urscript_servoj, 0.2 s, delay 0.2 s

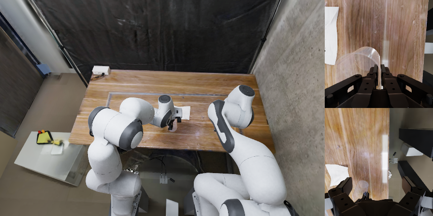R joints 0 -40 -7 -153 6 114 39, 340 -261 318, 5 16 -99, -100 4 -4, 85. L joints -7 12 -23 -140 -7 155 20, 422 -17 91, -2 -14 -99, -100 -2 2, 5. Camera -157 7 1246, 53 3 -85, 5 -100 -1
servoj([-0.0071, -0.7048, -0.1151, -2.6699, 0.0991, 1.9931, 0.6878]) # right
rq_move(0) # right
servoj([-0.1278, 0.2112, -0.3990, -2.4515, -0.1221, 2.6988, 0.3561]) # left
rq_move(239) # left

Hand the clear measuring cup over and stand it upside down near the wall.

servoj([0.1092, -0.4767, -0.4168, -2.6023, 0.4062, 2.0094, 0.3580]) # right
servoj([0.0976, 0.0410, -0.5676, -2.5209, -0.9760, 2.5923, 1.1563]) # left
rq_move(255) # left
